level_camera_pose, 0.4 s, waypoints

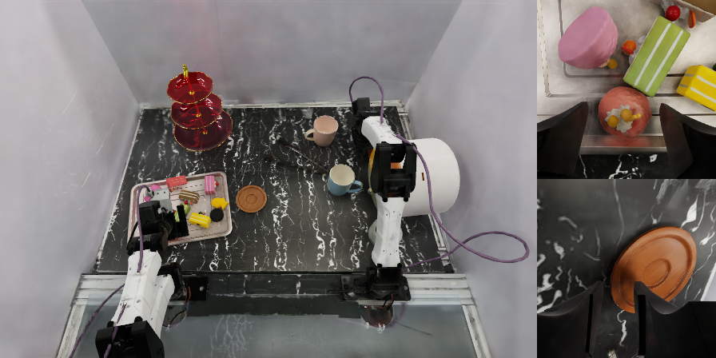R 367 931 668, 38 86 33, 91 -41 1, 30. L -342 923 360, -12 75 65, 98 0 17, 72. Camera 953, -2 86 51, 100 2 0
R592733417538586533591459501030 L415731340488575565598500517072

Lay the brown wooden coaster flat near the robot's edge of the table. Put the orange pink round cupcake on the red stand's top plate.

R591734417537587533592460501000 L415731340488575565599500517033
